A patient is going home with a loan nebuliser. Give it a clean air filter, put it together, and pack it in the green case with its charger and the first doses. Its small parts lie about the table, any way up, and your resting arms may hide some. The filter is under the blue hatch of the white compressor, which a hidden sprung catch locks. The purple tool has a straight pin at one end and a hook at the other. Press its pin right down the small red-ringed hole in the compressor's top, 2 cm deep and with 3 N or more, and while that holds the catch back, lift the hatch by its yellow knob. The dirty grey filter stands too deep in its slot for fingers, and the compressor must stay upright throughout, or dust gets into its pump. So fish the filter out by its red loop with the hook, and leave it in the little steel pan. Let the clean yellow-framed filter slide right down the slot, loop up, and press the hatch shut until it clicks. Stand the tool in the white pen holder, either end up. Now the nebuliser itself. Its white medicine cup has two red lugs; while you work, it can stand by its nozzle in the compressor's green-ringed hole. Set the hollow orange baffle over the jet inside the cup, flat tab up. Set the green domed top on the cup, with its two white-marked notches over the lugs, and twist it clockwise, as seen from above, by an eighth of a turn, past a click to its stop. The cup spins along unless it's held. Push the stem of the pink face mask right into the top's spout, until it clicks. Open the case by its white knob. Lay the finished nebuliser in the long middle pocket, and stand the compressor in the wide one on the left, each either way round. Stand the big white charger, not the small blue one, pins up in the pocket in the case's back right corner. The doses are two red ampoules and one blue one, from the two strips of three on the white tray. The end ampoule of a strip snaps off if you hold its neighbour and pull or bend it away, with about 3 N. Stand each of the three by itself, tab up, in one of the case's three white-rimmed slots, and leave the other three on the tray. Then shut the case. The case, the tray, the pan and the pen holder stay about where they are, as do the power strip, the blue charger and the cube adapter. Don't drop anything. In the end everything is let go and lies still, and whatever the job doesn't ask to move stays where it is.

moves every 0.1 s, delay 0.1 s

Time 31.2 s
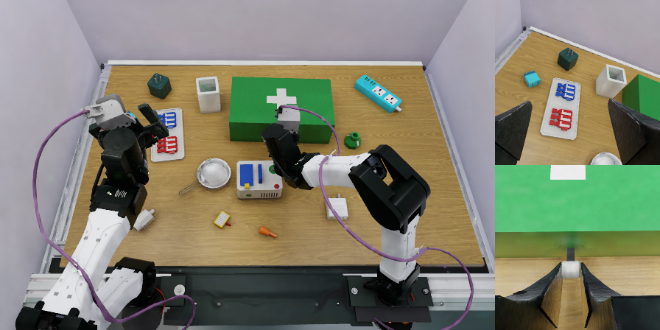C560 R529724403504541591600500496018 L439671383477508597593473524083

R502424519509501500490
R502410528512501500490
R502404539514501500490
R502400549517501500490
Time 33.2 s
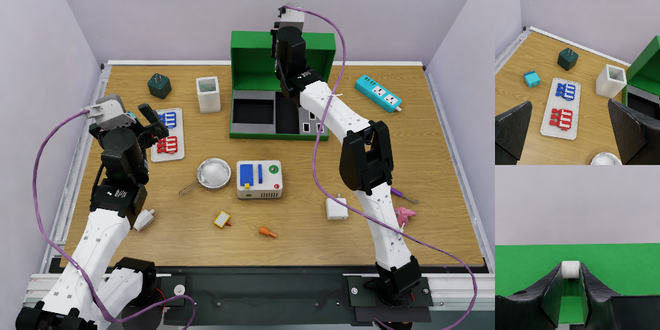C560 R531680461504506600600500496018 L439672383477508597593473524083

R503503504
R503503504
R503503503
R503503501
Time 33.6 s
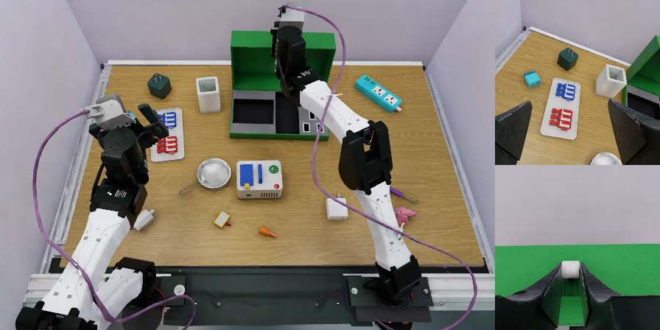C560 R531680462504506600600500496018 L439672383477508597593473524083

R503502500
R503502500
R503502500
R503502500
R503502500
R503502500
R502502500
R502502500
R502502500
R502502500
R502502500499500500524
R502502500499500500524
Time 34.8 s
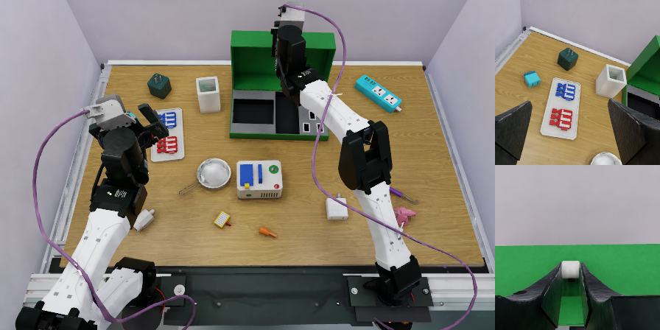C560 R532681463505508600600500495029 L439672383477508597593473524083

R502502500499500499523
R494493499
R491491498504499500500
R491490498504499500500
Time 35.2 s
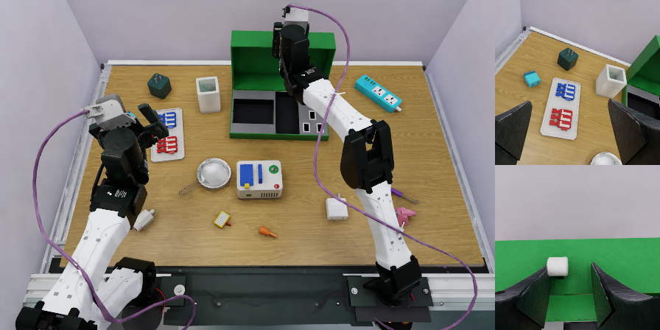C560 R534683463505511599600500495041 L439672383477508597593473524083

R491490498504499500500
R491490486504499500514
R491490475504499500514
R497490456500500502514
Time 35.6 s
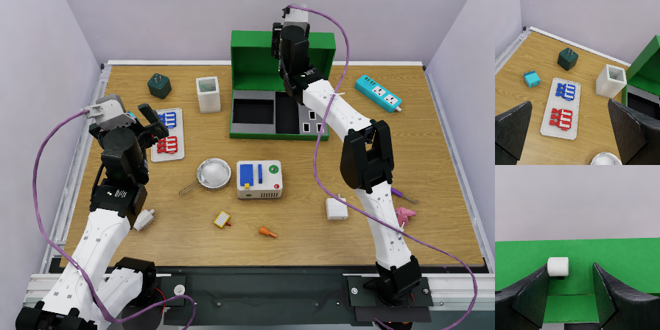C560 R533683462504508600600501496055 L439672383477508597593473524083

R506490443495502505505
R528494437486506515505
R547496437480511524500
R559491436476517532517
